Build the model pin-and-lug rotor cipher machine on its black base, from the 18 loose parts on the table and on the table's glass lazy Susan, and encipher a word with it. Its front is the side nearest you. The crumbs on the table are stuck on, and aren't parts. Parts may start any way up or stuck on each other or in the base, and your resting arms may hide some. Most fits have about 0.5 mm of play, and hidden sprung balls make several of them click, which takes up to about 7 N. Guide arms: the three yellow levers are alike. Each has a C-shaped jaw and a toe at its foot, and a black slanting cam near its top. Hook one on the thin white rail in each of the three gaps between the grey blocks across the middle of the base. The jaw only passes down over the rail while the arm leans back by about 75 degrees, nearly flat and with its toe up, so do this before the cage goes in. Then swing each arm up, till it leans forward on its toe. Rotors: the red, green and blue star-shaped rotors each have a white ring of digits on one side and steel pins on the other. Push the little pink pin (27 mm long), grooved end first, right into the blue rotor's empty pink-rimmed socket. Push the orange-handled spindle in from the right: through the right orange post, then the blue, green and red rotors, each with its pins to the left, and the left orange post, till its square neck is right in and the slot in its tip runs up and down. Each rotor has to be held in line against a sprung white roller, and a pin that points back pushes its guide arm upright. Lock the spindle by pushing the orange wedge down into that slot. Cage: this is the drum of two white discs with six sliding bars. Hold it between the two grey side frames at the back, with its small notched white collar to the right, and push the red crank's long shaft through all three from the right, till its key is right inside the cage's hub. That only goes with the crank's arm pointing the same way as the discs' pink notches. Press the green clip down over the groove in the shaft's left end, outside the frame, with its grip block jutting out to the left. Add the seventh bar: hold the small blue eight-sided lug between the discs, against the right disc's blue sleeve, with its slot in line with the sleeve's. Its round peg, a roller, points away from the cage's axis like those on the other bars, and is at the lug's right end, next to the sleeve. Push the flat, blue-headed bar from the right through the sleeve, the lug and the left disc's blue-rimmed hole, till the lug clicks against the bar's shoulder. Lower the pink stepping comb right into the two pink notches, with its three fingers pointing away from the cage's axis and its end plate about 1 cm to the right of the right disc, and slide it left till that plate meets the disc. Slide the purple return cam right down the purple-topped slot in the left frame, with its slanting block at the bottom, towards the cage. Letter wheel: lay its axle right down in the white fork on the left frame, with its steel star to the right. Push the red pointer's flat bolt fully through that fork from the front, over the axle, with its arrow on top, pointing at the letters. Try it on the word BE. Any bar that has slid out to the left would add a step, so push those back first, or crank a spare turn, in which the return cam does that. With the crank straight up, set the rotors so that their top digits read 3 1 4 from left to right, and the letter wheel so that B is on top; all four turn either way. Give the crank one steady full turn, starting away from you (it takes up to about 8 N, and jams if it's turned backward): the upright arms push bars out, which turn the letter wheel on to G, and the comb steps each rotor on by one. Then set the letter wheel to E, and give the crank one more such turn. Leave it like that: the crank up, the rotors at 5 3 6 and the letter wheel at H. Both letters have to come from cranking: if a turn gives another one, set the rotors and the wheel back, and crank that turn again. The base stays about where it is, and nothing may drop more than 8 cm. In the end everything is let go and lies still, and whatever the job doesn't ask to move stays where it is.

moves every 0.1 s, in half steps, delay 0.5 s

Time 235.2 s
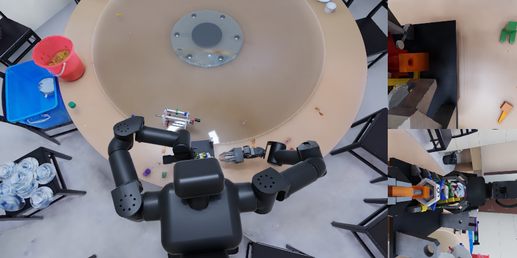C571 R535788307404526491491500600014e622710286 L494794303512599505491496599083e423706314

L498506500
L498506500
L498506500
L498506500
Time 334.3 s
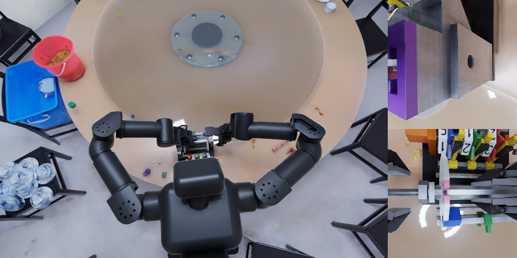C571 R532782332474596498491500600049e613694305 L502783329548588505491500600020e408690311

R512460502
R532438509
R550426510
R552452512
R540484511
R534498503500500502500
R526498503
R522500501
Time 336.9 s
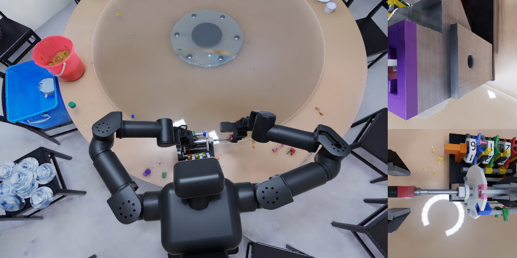C571 R549771334473596498491500600049e625688289 L502783329548588505491500600020e408690311

R496512498
R496512498
R498510498
R500506500
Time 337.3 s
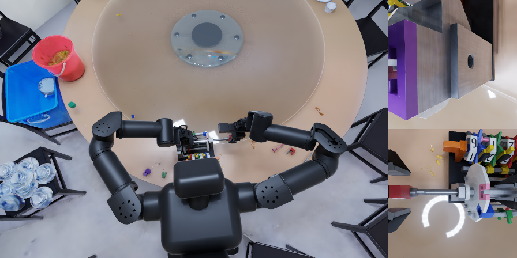C571 R548774334473596497491501600049e624689291 L502783329548588505491500600020e408690311

hold
hold
hold
hold
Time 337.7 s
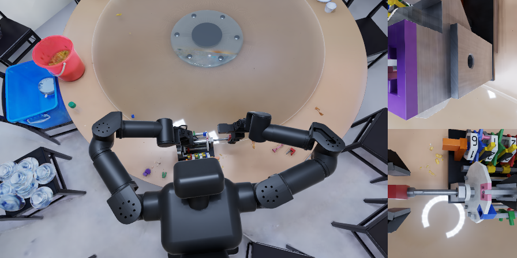C571 R547776334473596497491501600049e623690292 L502783329548588505491500600020e408690311

R500502500500500498460
R500502500500500498460
R500500500500500500463
R500500500500500500476
R500500500500500500476
R500500500500500500476
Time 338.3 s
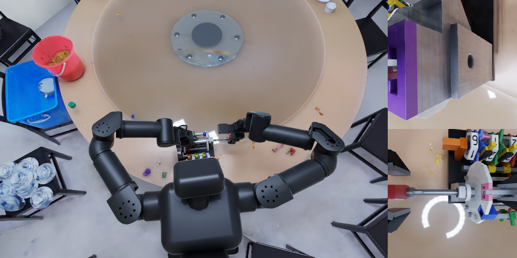C571 R547777334474596497491501600043e623690292 L502783329548588505491500600020e408690311

hold
hold
hold
hold
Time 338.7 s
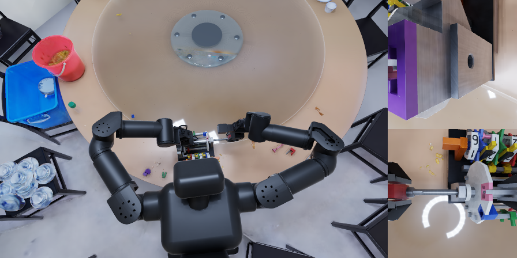C571 R547777334474596497491501600024e623690293 L502783329548588505491500600020e408690311

R498500500
R498500498500500502490
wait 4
R486498498
R474498497
R472498499
R476498499
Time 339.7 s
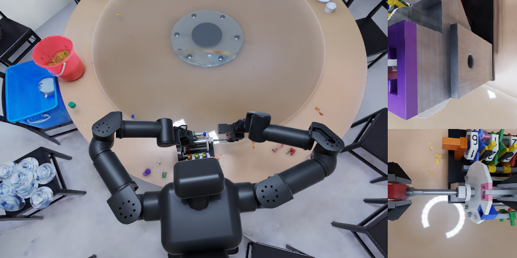C571 R547777334473596497491501600024e623690293 L502783329548588505491500600020e408690311

R480500499
R488500500
R492498500
R490500500
R488500500
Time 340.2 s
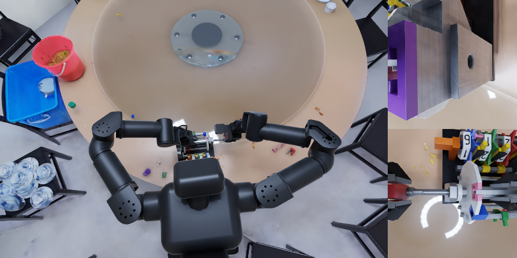C571 R543777333473596497491501600024e621690296 L502783329548588504491500600020e408690311

R490498500
R490498500
R490500500
R494500500
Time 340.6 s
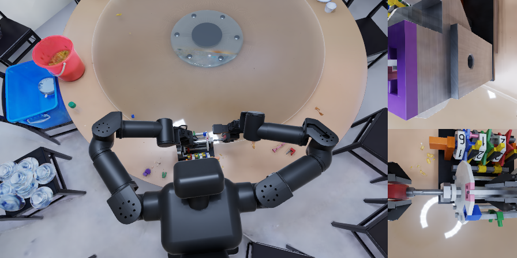C571 R540777333473596497491501600024e620690298 L502783329548588505491500600020e408690311

hold
hold
hold
L500498500
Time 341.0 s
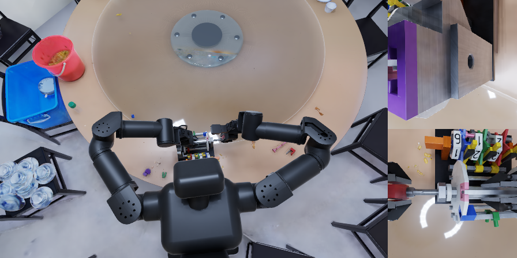C571 R538777333473596497491501600024e618691299 L502783329548588505491500600020e408690311

L500496500
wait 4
R494500500
R488500498
R490500500
R492500500
R492500500
R492500500
R492500500
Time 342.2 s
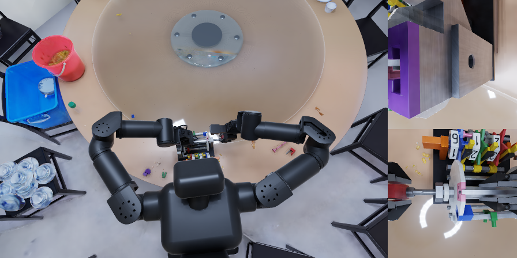C571 R537777333473596497491501600024e618691300 L502783329548588505491500600020e408689311

R492500498
R494500498
R494500500
R494500500
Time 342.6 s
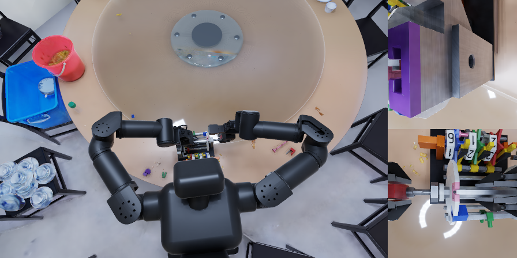C571 R535777333473596497491501600024e616691302 L501783329548588505491500600020e408689311

R496500498
R496500498
R496500500
R496500500
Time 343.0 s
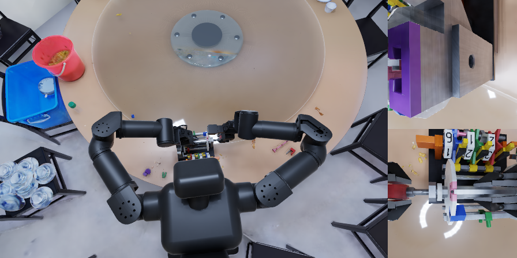C571 R535777333474596497491501600024e616691303 L501783329548588505491500600020e408689311

R496500498
R496500498
R496500500
R496500500
R496500498
R496498498
R496498500
R492500498
R488500498500498504490
R488498498
R494498498
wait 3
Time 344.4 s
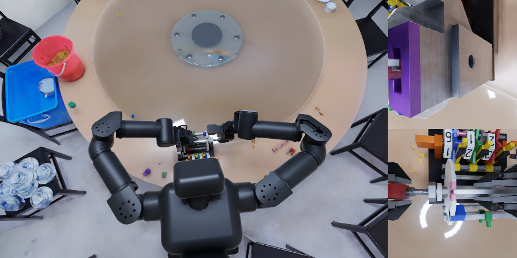C571 R534777333473596497491501600024e615692303 L501783329548588505491500600020e408689311

R490498498
R484498498
R488500500
R492500500
R490500500
R492500500
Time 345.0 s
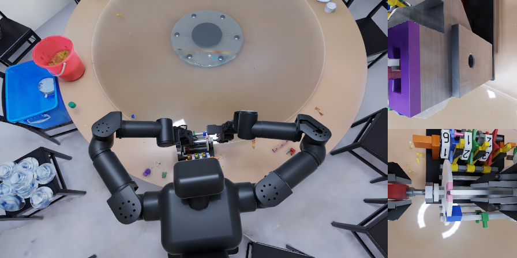C571 R533777333472596497491501600024e615692303 L501783329548588505491500600020e408689311

R492500500
R492500500
R492500500
R492500500
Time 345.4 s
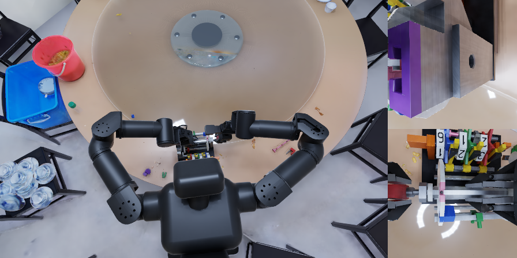C571 R530777332472596496490501600024e614692305 L501783329548588505491500600020e408689311

R494500500
hold
hold
hold
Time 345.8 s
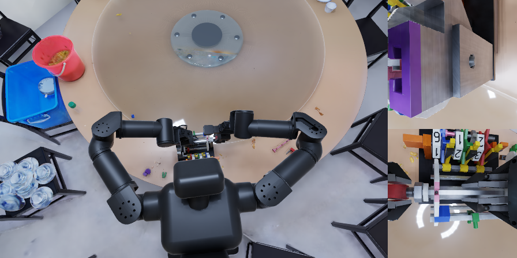C571 R529777332472596496490501600024e612693306 L501783329548588505491500600020e408689311

R494500500
R492500500
R490500498
R486498498
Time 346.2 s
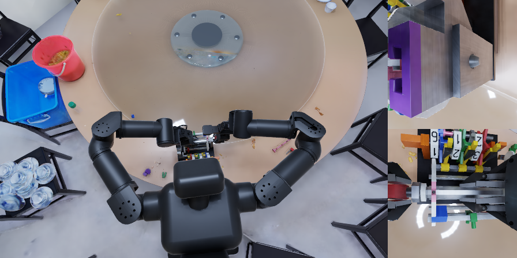C571 R528777332472596496490501600024e612693307 L501783329548588505491500600020e408689311

R488498498
R492498500
R496498500
hold
hold
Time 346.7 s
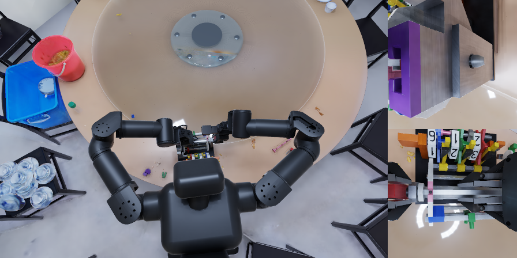C571 R527777332472596497491501600024e611693308 L501783329548588505491500600020e408689311

hold
R498498500500500500520 L500500500500500500514
R498498500500500500520 L500500500500500500510
R500500500500500500517 L498502500500500502508
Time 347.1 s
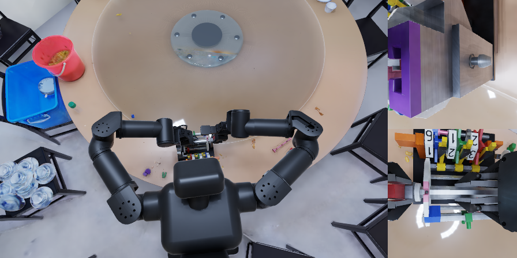C571 R525777332472596496491501600024e610694309 L501783329548588505491500600020e408689311

R504504502500500498505 L492508496
R504504502 L494506496
R504502502 L494506498
L496504498
L498502500
L498502500
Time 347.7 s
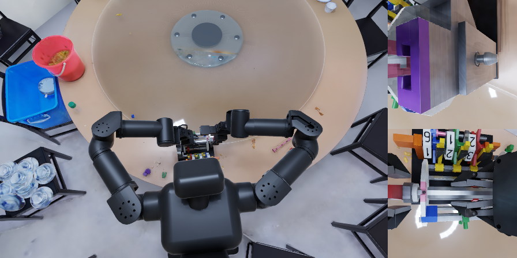C571 R525776332472596496490501599042e609694309 L502782330548587505491499600029e409689311

R506484500 L490484498
R510466502 L482468497
R512438498500502504500 L474440495500498498500
R514420494500502508500 L470420489500496494500
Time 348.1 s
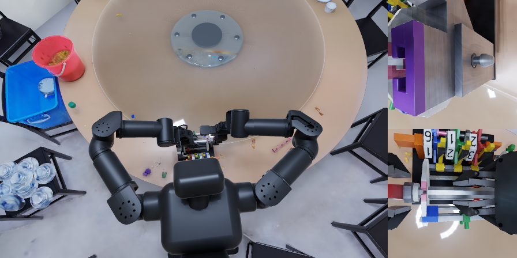C571 R525777332472596496490501599043e610693309 L502782330548588505491500600029e408689310

R513408480498504516500 L473406475502486490500
R511402464495506522500 L479400461500476486500
R527408459495508522500 L483412454498472486500
R541416461497508522500 L481428457498468488500
R557452470498504512500 L481456461496470492500
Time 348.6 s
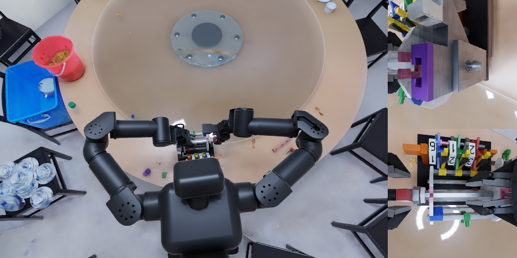C571 R528768331471596495491503600043e613690305 L497774328548588504489501599029e403684307

R565484482 L483474470498474494500
R563498482 L483482474498478494500
R562512488502500494500 L481492473496478496500
R564528494504500490500 L479502473494476498500
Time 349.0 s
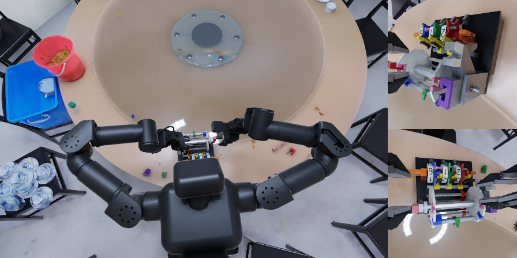C571 R532750323457590492495507600043e624685291 L492757320553584512470505595029e391679296

R562532494502498490500 L479506473494478498500
R560536494502498490500 L477512473494478500500
R558540498502498488500 L475520471492476500500
R558542498502498488500 L475522469492476500500
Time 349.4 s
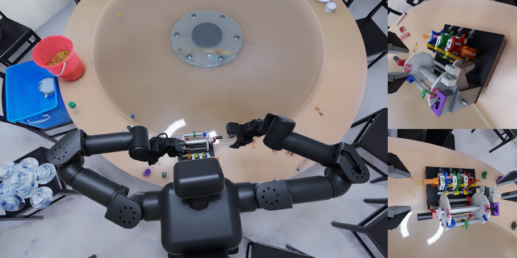C571 R546746319456589493495506600043e632685271 L488752314553582521453508588029e384679287

R558542500502498488500 L473528469492476502500
R558544500502498488500 L473534469492478502500
R556544500502498488500 L473536469492478502500
R532526497500500494500 L469544467490474504500
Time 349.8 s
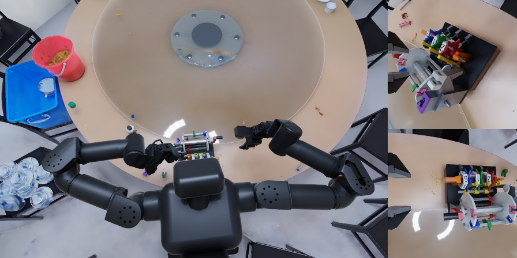C571 R559752319463593496494502600043e633686260 L483753309549583527438511578029e379682280

R508510496 L465552463490474506500
L471544465490478504500
L473546465490480504500
L467552467490478508500
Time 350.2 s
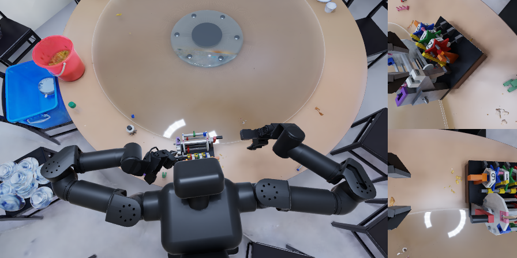C571 R571761321473596498492500600043e634686255 L477759305542585532425513565029e376687273

L467556461488478508500
L469556463490480506500
L467558463490480508500
L465560463488478508500
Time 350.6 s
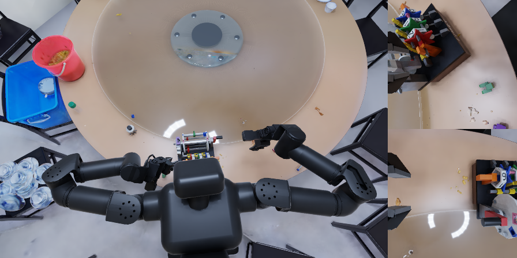C571 R574763320474597498492500600043e634686254 L470768299533588534414513550029e374693266

L479538475492486504500e500518484
L479538475492488506500
L473548475492484508500
L471554469492484508500
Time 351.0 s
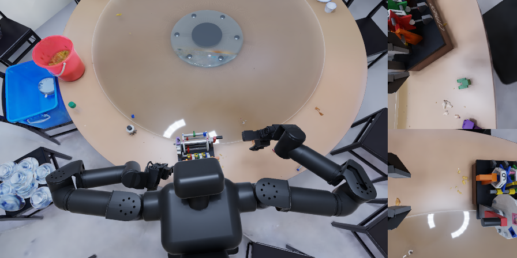C571 R574763320474597498492500600043e634686254 L463779293522592534407510535029e373697261

L479538475494490506500
L485534478494492504500
L488534486496492504500
L488532486496494504500
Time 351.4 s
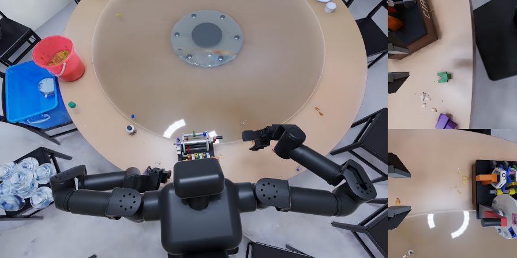C571 R574763320474597498492500600043e634686254 L457789288514594531403506523029e373700259

L492526488496496504500
L492520490496496502500
L494516492498496502500
L494514494
